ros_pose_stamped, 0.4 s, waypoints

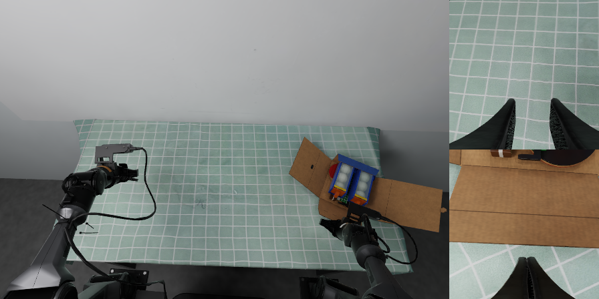R 193 -376 56, 30 -15 -94, -37 -93 3, 0. L 326 336 184, 58 12 -81, 11 -99 -6, 29. Camera -7 -4 911, 50 1 -87, 3 -100 0
right_pose: {position: {x: 0.1925, y: -0.3756, z: 0.0565}, orientation: {x: 0.968, y: -0.183, z: 0.165, w: 0.046}}
right_gripper: {position: 0.0000}
left_pose: {position: {x: 0.3258, y: 0.3363, z: 0.1844}, orientation: {x: -0.950, y: -0.045, z: -0.307, w: 0.046}}
left_gripper: {position: 0.0288}

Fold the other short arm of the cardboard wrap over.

right_pose: {position: {x: 0.2112, y: -0.3878, z: 0.0429}, orientation: {x: 0.968, y: -0.190, z: 0.158, w: 0.047}}
left_pose: {position: {x: 0.3260, y: 0.3360, z: 0.1841}, orientation: {x: -0.949, y: -0.050, z: -0.307, w: 0.046}}
left_gripper: {position: 0.0298}
